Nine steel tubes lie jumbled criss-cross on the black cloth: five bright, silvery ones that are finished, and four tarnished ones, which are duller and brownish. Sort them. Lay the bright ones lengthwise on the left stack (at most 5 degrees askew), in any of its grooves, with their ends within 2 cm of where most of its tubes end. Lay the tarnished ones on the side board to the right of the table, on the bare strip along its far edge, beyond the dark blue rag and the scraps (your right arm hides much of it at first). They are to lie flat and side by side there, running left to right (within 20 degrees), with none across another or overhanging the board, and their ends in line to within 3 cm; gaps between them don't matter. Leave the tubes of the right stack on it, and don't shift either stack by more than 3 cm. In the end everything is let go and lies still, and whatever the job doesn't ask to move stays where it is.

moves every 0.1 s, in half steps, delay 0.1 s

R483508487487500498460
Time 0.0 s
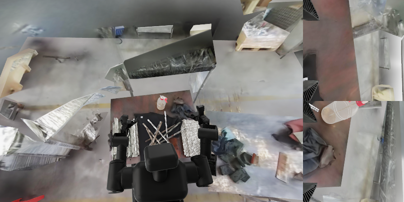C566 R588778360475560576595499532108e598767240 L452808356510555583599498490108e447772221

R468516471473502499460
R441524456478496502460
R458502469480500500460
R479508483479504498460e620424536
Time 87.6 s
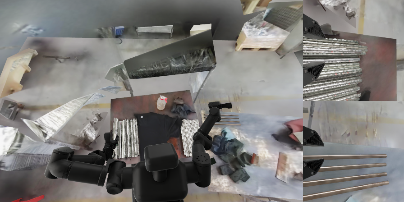C566 R668815361549587507496510401026e592750286 L418807302493579561599501511049e384685247

hold
hold
hold
hold
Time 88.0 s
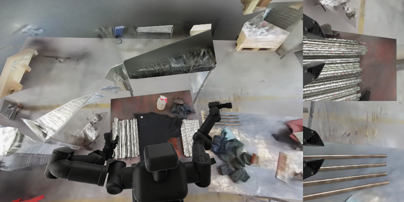C566 R668815361549587507496510401026e592750286 L418807302493579561599501511049e384685247

done
